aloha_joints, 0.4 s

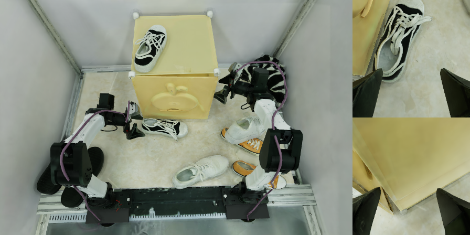R joints -5 98 71 -2 -62 -25, 445 -202 226, 49 84 -22, 86 -51 -2, 86. L joints -4 93 61 -39 62 62, 309 152 129, 11 -88 -45, -98 -17 10, 85. Camera -113 4 996, 47 -1 -88, -3 -100 0
[-0.071, 1.625, 1.062, -0.672, 1.077, 1.080, 0.99, -0.095, 1.707, 1.240, -0.026, -1.080, -0.438, 1.00]

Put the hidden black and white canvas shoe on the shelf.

[0.023, 1.769, 1.091, -0.696, 1.284, 1.331, 1.00, -0.095, 1.707, 1.240, -0.026, -1.080, -0.438, 1.00]
